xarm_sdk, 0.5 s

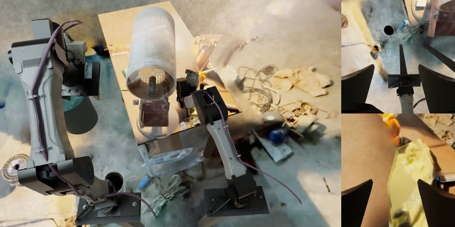R 611 -153 72, 78 -45 -42, -44 -89 13, 87. L 273 271 500, 46 -1 -89, -3 -100 0, 87. Camera -141 24 1020, 54 -3 -84, -5 -100 1
right.set_servo_cartesian([610.8, -153.1, 71.5, 162.7, -63.7, -10.9])
right.set_gripper_position(850)
left.set_servo_cartesian([273.0, 271.4, 499.9, -179.7, -27.1, -1.7])
left.set_gripper_position(850)

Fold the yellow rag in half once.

right.set_servo_cartesian([623.1, -160.9, 40.7, 135.7, -58.3, 8.9])
right.set_gripper_position(420)
